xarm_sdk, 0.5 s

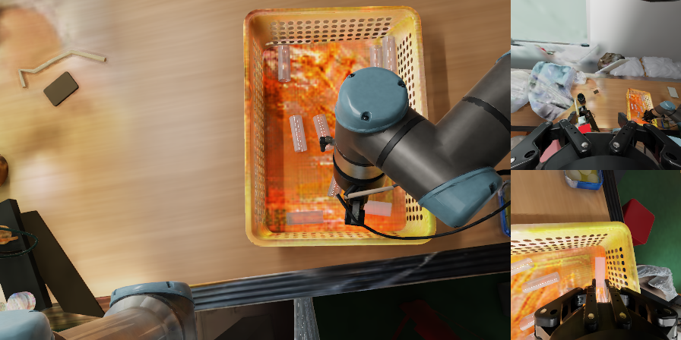R 285 70 56, -28 8 -96, -92 26 29, 21. L 258 619 707, 47 -4 -88, 0 -100 4, 88. Camera 220 114 906, 17 12 -98, -14 -98 -15
right.set_servo_cartesian([285.2, 69.7, 55.9, 162.9, -0.2, -105.9])
right.set_gripper_position(200)
left.set_servo_cartesian([257.6, 618.6, 706.8, 177.2, -27.9, 1.3])
left.set_gripper_position(850)

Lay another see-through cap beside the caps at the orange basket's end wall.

right.set_servo_cartesian([290.5, 70.4, 58.8, 163.1, 0.7, -104.4])
right.set_gripper_position(0)
